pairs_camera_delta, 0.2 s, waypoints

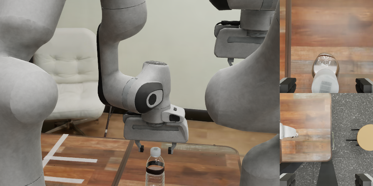R 289 -54 891, -1 95 30, 98 7 -17, 78. L 51 179 1104, 1 94 34, 99 4 -16, 78. Camera 694, 0 -94 -33

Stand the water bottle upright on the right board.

L: position x=-3 y=-50 z=-27 rotation rx=-0.8 ry=+0.4 rz=+0.6
